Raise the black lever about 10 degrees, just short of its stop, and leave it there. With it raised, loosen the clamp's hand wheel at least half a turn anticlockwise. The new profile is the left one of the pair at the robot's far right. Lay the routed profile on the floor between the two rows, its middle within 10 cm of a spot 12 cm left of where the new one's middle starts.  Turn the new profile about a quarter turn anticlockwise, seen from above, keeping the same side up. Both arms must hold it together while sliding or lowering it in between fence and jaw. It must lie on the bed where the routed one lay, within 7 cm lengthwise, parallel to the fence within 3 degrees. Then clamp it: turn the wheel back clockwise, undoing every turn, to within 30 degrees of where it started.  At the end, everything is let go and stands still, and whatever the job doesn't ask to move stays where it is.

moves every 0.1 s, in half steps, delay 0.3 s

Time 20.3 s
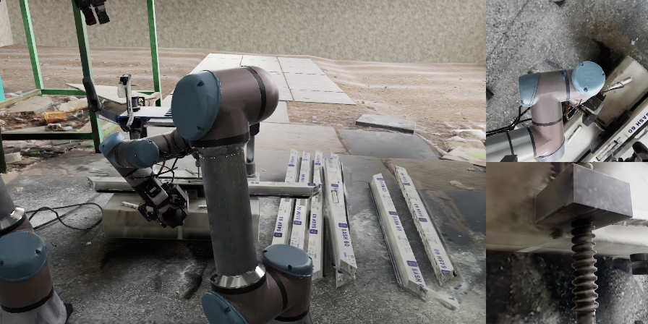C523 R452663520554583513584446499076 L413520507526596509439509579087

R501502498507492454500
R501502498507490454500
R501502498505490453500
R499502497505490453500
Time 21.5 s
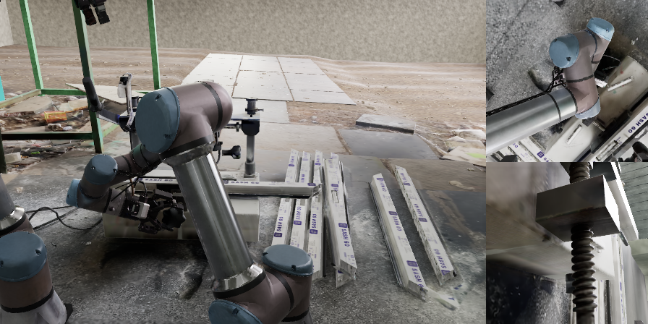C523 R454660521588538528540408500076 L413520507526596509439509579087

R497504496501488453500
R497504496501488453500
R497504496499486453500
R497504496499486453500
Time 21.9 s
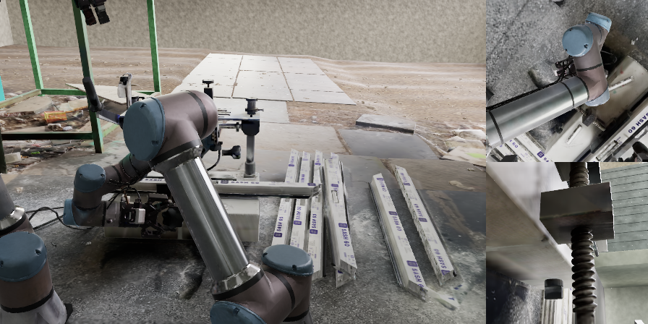C523 R454660521592520533521402501076 L413520507526596509439509579087

R500506496498488459500
R500506496498490468500
R500508496500494478500
R500510496500496487500
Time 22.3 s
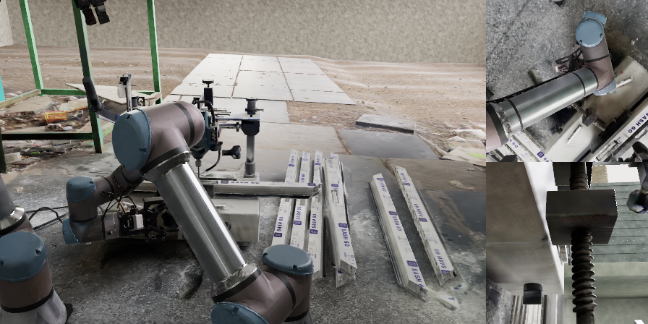C523 R454659521593502537501400501076 L413520507526596509439509579087

R500510496499498493500
R500500500500500500500
hold
R500492504
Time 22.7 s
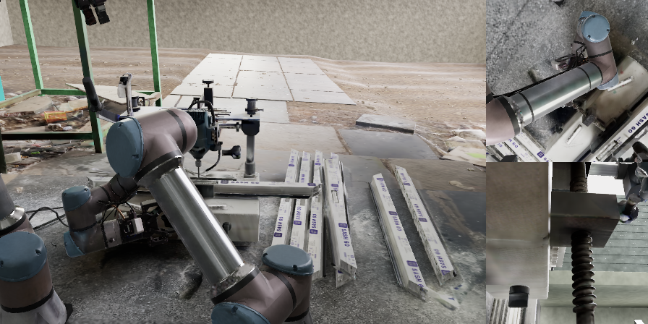C523 R454658521591492540491400501076 L413520507526596509439509579087

R505484507
R507482508
R512490504
R511500501
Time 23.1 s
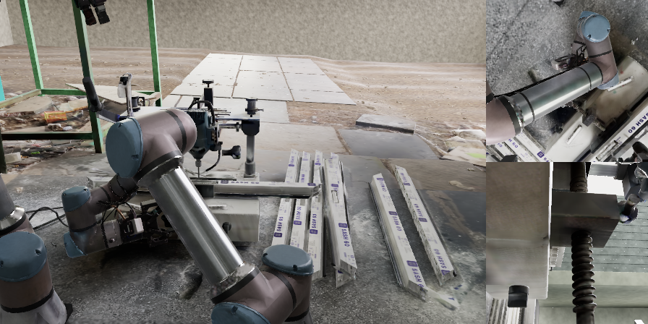C523 R454658521591492540491400501076 L413520507526596509439509579087

R509508496
R506516492
R496518487
R487516487
R484514487
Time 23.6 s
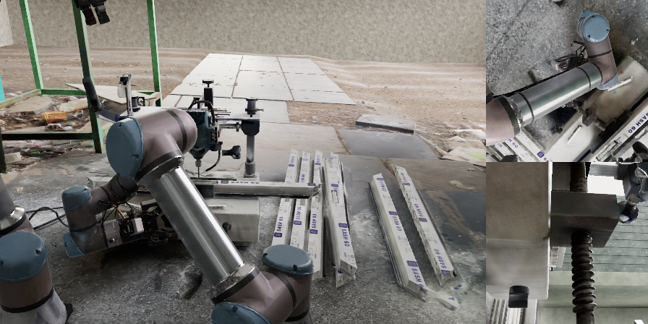C523 R454658521591492541491400501076 L413520507526596509439509579087

R492508494
R496502498
R496502498501500498512
R496502498501500498512
R500500500500500500512
R500500500500500500512
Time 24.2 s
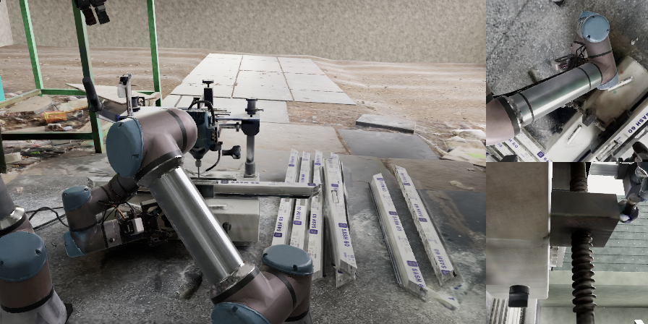C523 R454658521591492540491400501076 L413520507526596509439509579087

R504510500
R504510500
R504510500
R503510499
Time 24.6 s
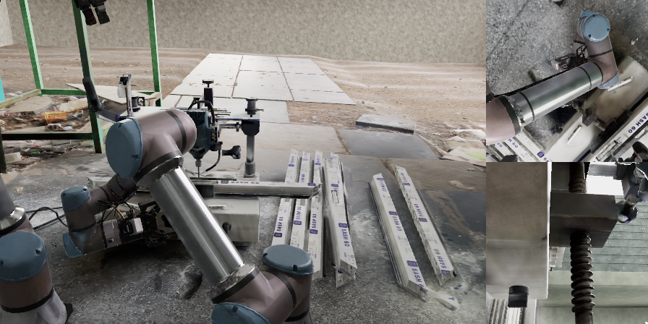C523 R453658521591492540491400501087 L413520507526596509439509579087

R503508499
R503506499
R503504499
hold
hold
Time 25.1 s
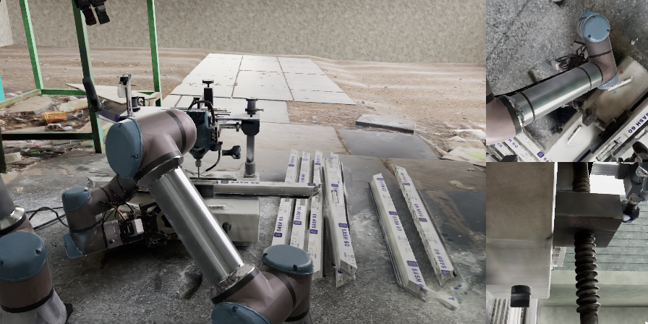C523 R454659521591492540491400501087 L413520507526596509439509579087

hold
R498498499
R499494497
R499494497
R499494497
R499494497
R499494497
R499496497
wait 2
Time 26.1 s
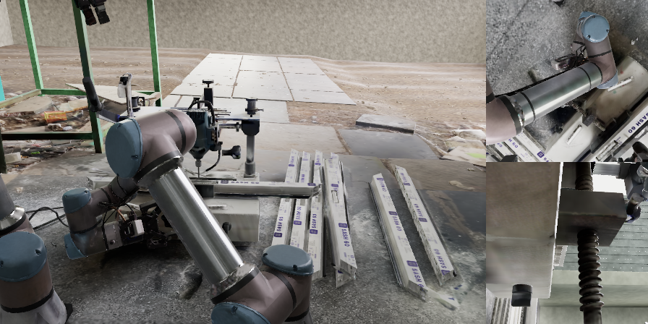C523 R454659521591492540491400502087 L413520507526596509439509579087

hold
hold
R499500502
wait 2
R500502500500502504500
R500502500500502509500
R500504500501506521500
R503504499502508532500
R503506499500512545500
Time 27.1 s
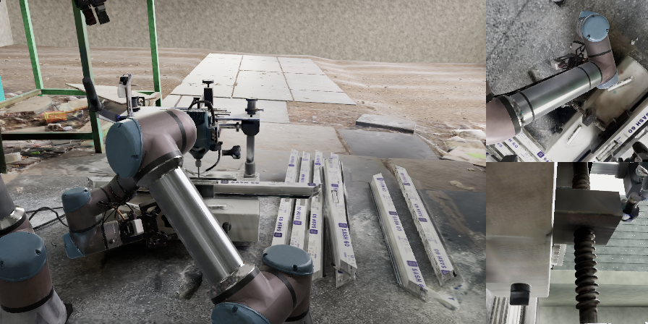C523 R454659521591492540491400502087 L413520507526596509439509579087

R501508498500514554500
R499508497498516562500
R499510497499516564500
R496510498497516568500
